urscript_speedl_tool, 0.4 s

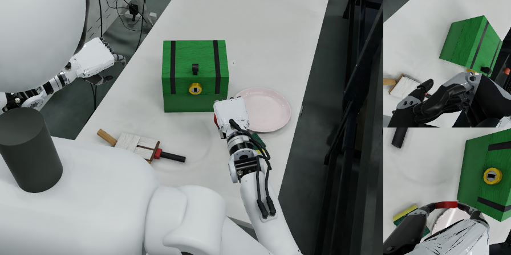R 72 837 715, -11 82 55, -14 -57 81, 38, tips 9 99 191, 8 166 201, -6 116 148, -24 121 145, -43 126 152. L -199 721 786, 51 79 33, 71 -61 36, 41, tips 36 98 188, 39 169 198, 43 120 148, 60 122 142, 74 130 132. Camera 938, 0 77 63, 100 0 0

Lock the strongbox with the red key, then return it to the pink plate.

speedl(in_tool([-0.060, -0.016, -0.004, 0.21, -0.50, -0.21]), a=5) # right
rq_move(255) # right
set_thumb([0.000, 0.000, 0.000]) # right
set_index([0.000, 0.000, 0.000]) # right
set_middle([0.000, 0.000, 0.000]) # right
set_ring([0.000, 0.000, 0.000]) # right
set_little([0.000, 0.000, 0.000]) # right
speedl(in_tool([0.000, 0.000, 0.000, 0.00, 0.00, 0.00]), a=5) # left
rq_move(134) # left
set_thumb([0.000, 0.000, 0.000]) # left
set_index([0.000, 0.000, 0.000]) # left
set_middle([0.000, 0.000, 0.000]) # left
set_ring([0.000, 0.000, 0.000]) # left
set_little([0.000, 0.000, 0.000]) # left
